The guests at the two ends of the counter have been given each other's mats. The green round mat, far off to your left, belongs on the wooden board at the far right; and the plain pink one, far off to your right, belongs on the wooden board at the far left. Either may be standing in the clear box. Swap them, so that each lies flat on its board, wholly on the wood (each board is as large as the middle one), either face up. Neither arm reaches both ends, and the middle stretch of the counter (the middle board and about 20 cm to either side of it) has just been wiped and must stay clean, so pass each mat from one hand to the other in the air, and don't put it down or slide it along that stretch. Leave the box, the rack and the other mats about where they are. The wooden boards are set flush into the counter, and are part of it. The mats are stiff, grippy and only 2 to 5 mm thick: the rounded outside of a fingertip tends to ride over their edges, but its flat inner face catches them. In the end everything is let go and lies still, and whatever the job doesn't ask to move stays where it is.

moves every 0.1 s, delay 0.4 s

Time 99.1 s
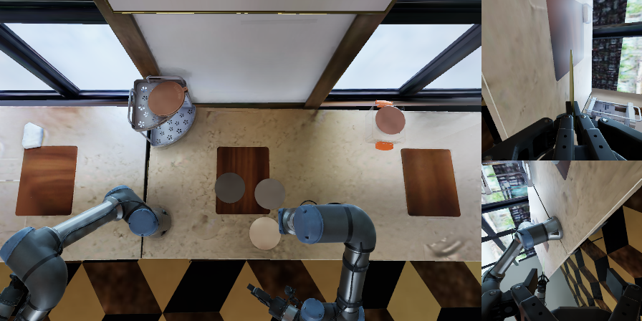C578 R513825185420540544521588458088 L288837199517547586507412547003

L588507454496503496498
L601507456496503495498
L632507449495503493498
L613504465497503494498
L588501478498502495498
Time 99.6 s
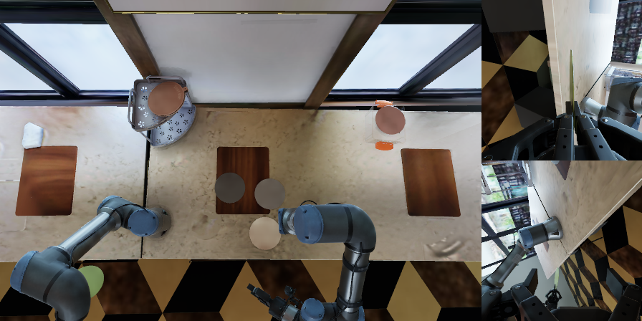C578 R513825185420540544521588458088 L336843170524554581504416555003

L555500488499501497498
L524499495
L506500499
hold
hold
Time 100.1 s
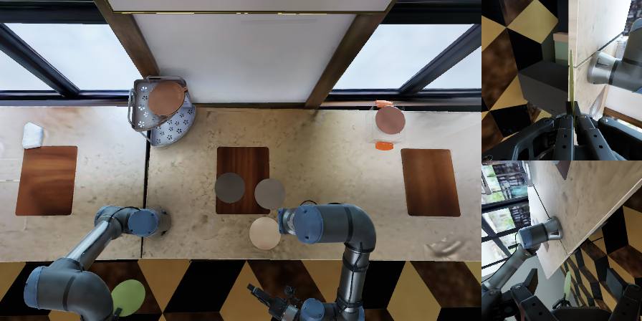C578 R513825185420540544521588458088 L378845158531555578499418558003

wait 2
L509499498500501499498
L532499495500501498498
L564499493500502496498
L595497495501502494498
L618494501502503492498
L634490510503502491498
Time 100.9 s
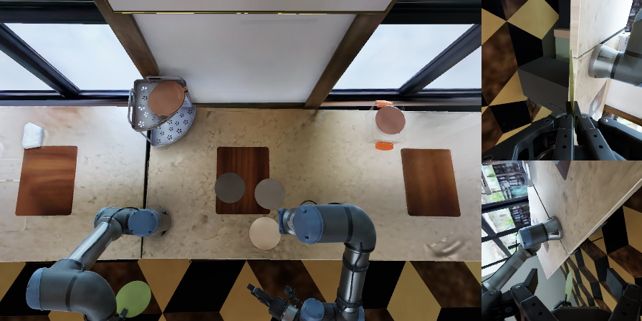C578 R513825185420540544521588458088 L386845157533554577498418558003

L639486522505502490498
L636482534506502490498
L625479544508502490498
L609478548508502491498
L588479547509501493498
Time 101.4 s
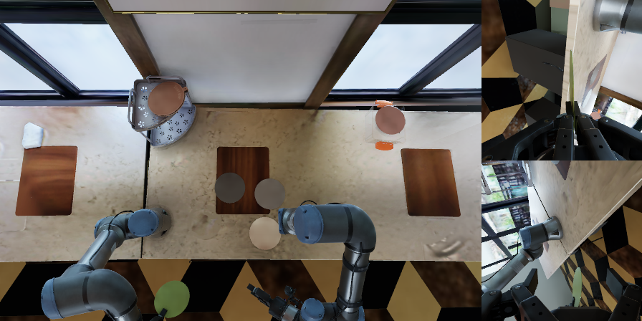C578 R513825185420540544521588458088 L443840163542545579489416554003

L564483539507500495498
L539489526505500497498
L516496511
L504499503
hold
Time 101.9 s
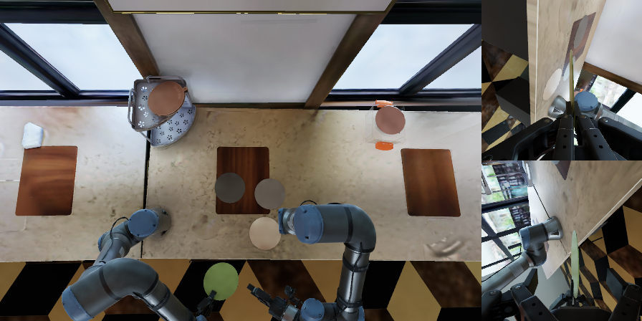C578 R513825185420540544521588458088 L484832183548530582481412543003

hold
hold
R495502503500500500484
R491504506500500500484
R491505506500500501484
R491505506500500501482
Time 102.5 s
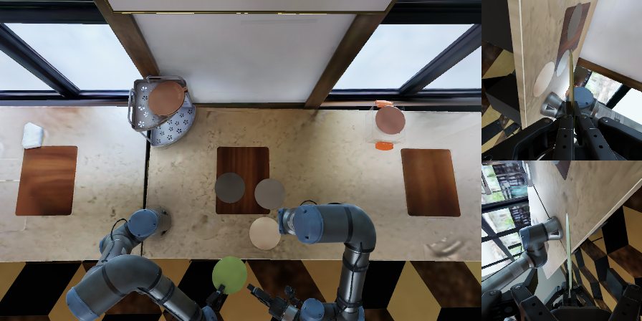C578 R513825185420540544521588458088 L488831186549528583480412542003

R489505506500500500483
R490504506500500500484
R490505505500500500481
R490506506500500500484
R491505506500500500484
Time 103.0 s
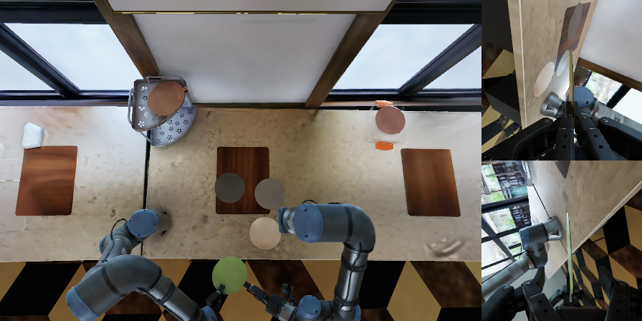C578 R509827188419540544520588458058 L488831186549528583480412542003

R491504506500500500476
R489505506500500500483
R490505505501500500483
R495503503501500500475
R500501501500500500478
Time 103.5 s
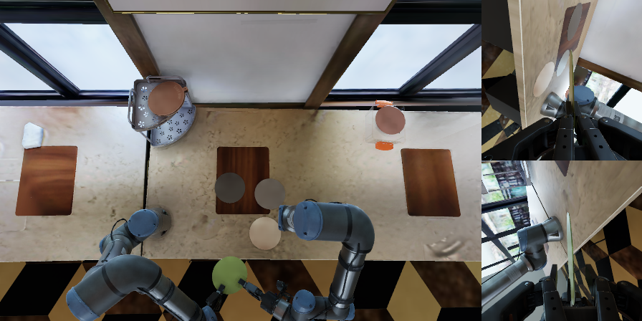C578 R504829190419540544520588457032 L488831186549528583480412542003

R500500500500500500478
R500500500500500500493
hold
hold
hold
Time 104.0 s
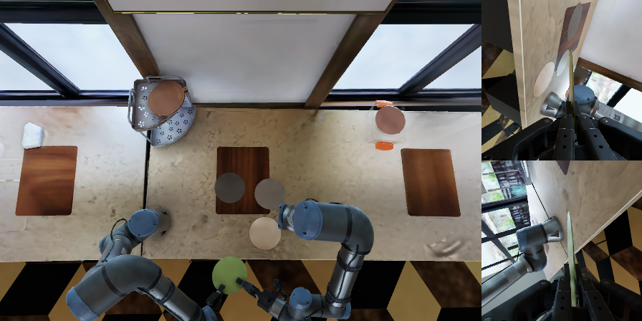C578 R502830191420540544520588458003 L488831186549528583480412542003

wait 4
L500500499500500500540
R500499500 L500500499500500500540
R500498500 L499498498500500500540
L498498497500500500535
R505493497 L493491490500500500521
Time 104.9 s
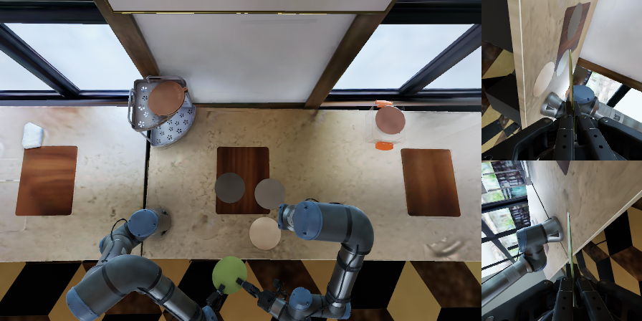C578 R502830191420540544520589458003 L488831186549528583480412542003

R510487494 L490486483500500500509
R518480489 L486481476
R522478487 L484481475
R516485491 L489488483
R507494496 L495496493
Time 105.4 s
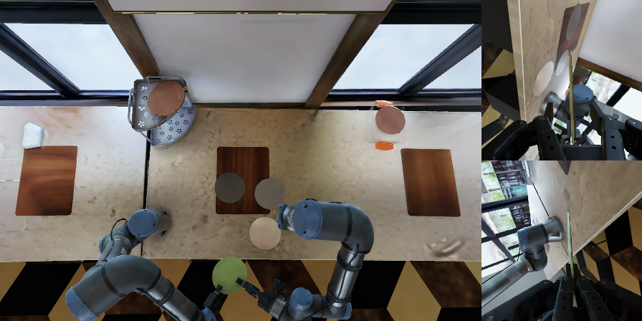C578 R504826190419539544520589458003 L485827182549528583480411542051

hold
hold
hold
R504501497
R514503487498500498497
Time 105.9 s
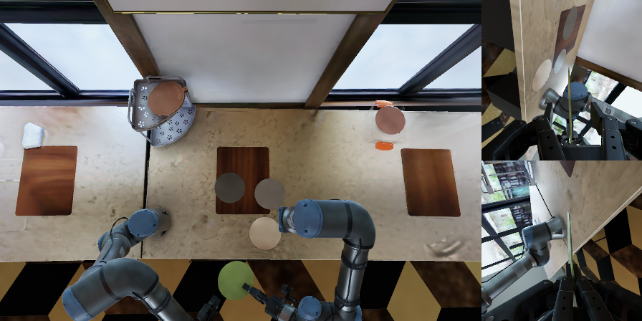C578 R509821187419539544520588458003 L482823176549528583480411542051

R529505473497501496497
R546508460496502494497
R564510450496503493497
R583511444495503492497
R602511443496504491497
R620512447497505490497
R638512455498506490497
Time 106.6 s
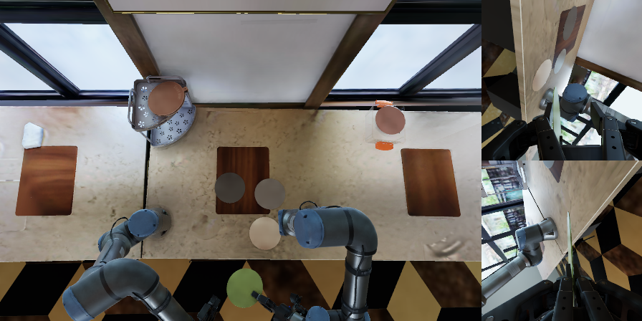C578 R525824175423547544525585454003 L482823176549528583480411542051

R653511466499507490497
R600506483500505494497
R606505493501505494497
R627504505503506494497
R612503504502505495497
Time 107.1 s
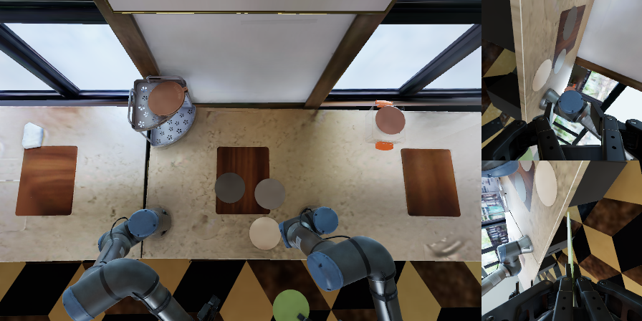C578 R583829154436560547534578447003 L482823176549528583480411542051

R609502517503505497497
R624501529504506497497
R609501527504505497497
R600500535505505498497
R608498548506505500497
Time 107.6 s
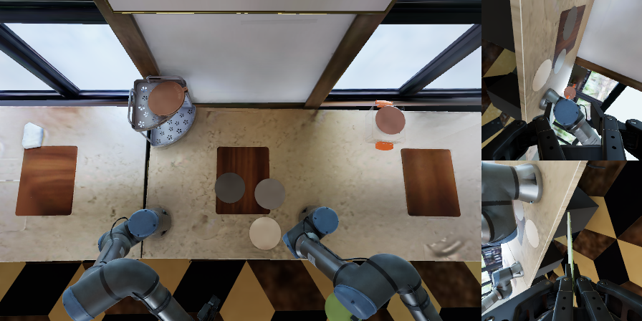C578 R638831157446563555536577447003 L482823176549528583480411542051

R595498542505504500497
R581498546505504500497
R582497552505504501497
R601496569506505501497
R578496560506504502497
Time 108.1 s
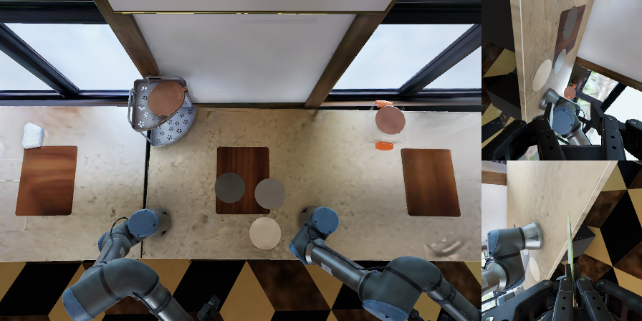C578 R684830176451560564533580450003 L482823176549528583480411542051

R555497547504503501497
R533498529503502501497
R514500513
R504500504
R500501501
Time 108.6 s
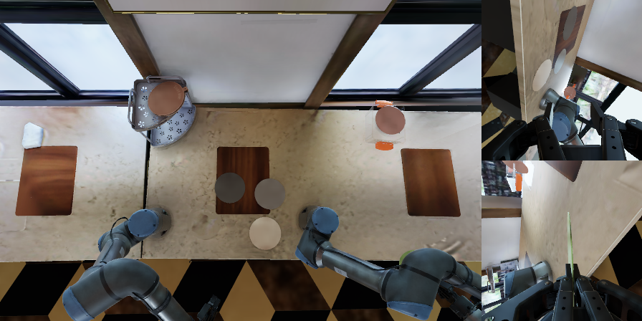C578 R718828201455554571529584455003 L482823176549528583480411542051

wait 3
R505503505
R518510518498501500497
R537519539495503500497
R553527561494504499497
R562530580494505499497
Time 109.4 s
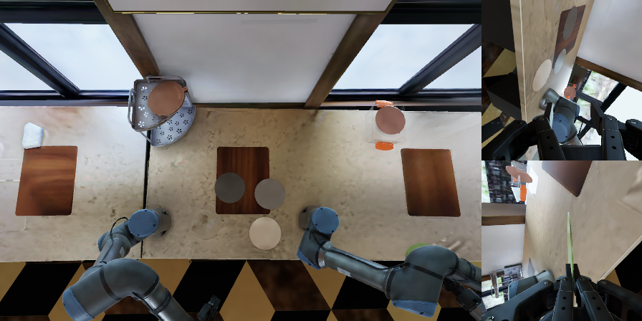C578 R721828205455553572528585455003 L482823176549528583480411542051

R565531596495506498497
R561528610497507498497
R552523617499506498497
R540517618501505500497
R528512611503504500497
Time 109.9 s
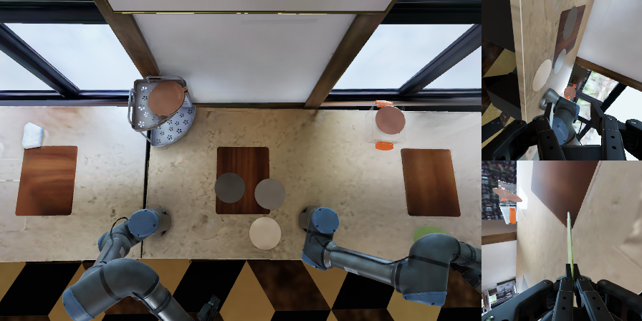C578 R744840235461560570527580446003 L482823176549528583480411542051

R517507597504503501497
R508504576503502501497
R503502547
R500501520
R500500505
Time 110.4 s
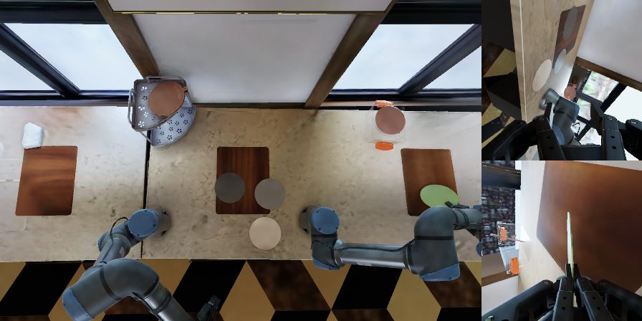C578 R760847290468558575523581446003 L482823176549528583480411542051

hold
hold
hold
hold
R500505500
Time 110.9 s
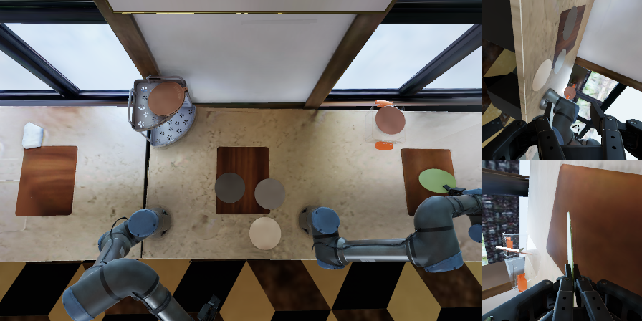C578 R760848299468558575522582447003 L482823176549528583480411542051

R500511500
R501514498501500500514
R501513496501500500511
R502513494501500500527
R503514494500500500518
R503517495500500500529
R502516495500500500519
R501513496500500500514
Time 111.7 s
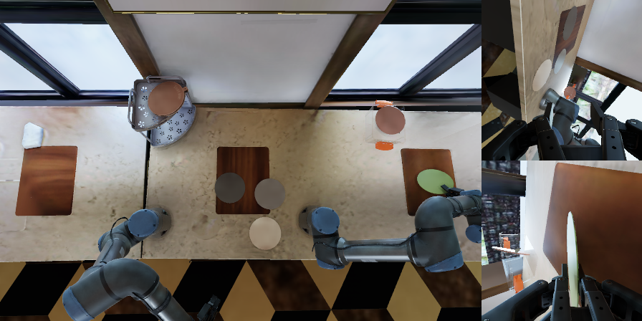C578 R761853298468557576522582447021 L482823176549528583480411542051

R501513495500500500508
R502515495499500500506
R502512496500500500506
R504506492
R505501487
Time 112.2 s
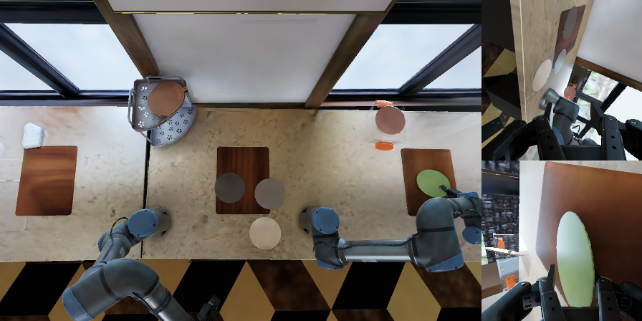C578 R761859297468557576522582448045 L482823176549528583480411542051

R506501483
R506501484
R507501484
R505501488
R506493484
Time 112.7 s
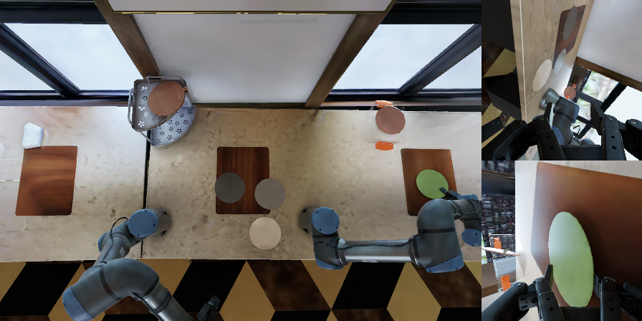C578 R763862292468557576522582448051 L482823176549528583480411542051

R508485479
R513470467
R515461461
R516455457
R516456457
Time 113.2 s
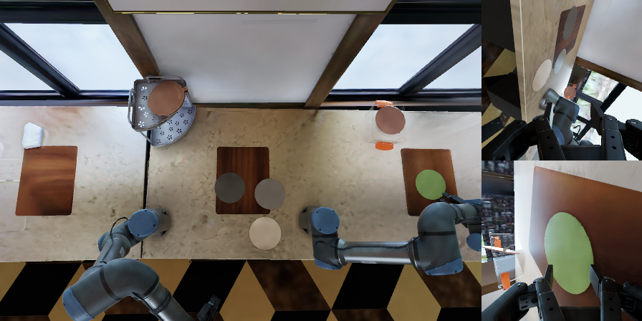C578 R766859285468557576522582448051 L482823176549528583480411542051

R510473473
R504490488
hold
hold
hold
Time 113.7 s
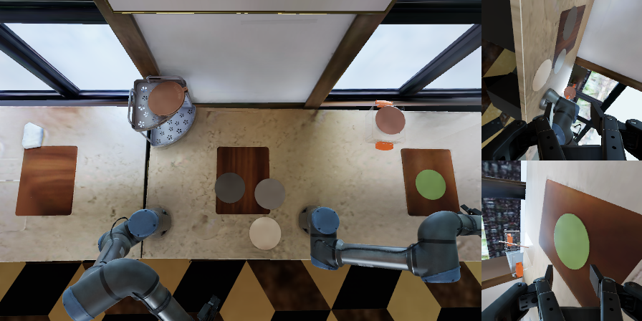C578 R773841268468557576522582448051 L482823176549528583480411542051

hold
R500500506499498499500
R497499525498492497500
R493497553496483494500
R487494579495475491500
R480492599494468488500
R471490613494462485500
